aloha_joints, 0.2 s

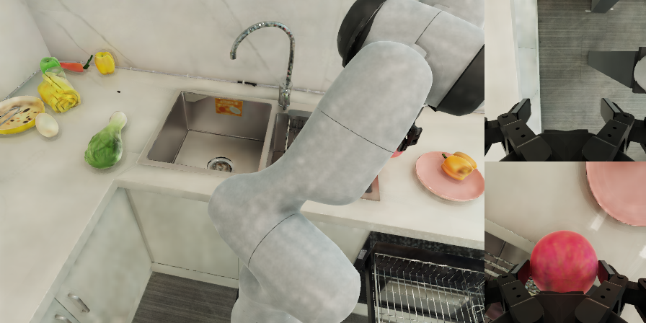R joints -128 37 12 -101 -10 136 -5, -306 -834 298, 1 1 -100, -48 88 1, 81. L joints 0 -40 0 -153 -1 112 44, 329 249 542, -1 -1 -100, -100 -2 1, 85. Camera 4 -4 1006, 13 -67 -73, -98 -20 1
[0.002, -0.700, 0.000, -2.664, -0.010, 1.948, 0.772, 1.00, -2.239, 0.639, 0.208, -1.761, -0.180, 2.371, -0.088, 0.95]

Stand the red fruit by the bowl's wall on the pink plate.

[0.002, -0.700, 0.000, -2.664, -0.010, 1.948, 0.772, 1.00, -2.305, 0.668, 0.140, -1.698, -0.125, 2.351, -0.038, 0.48]
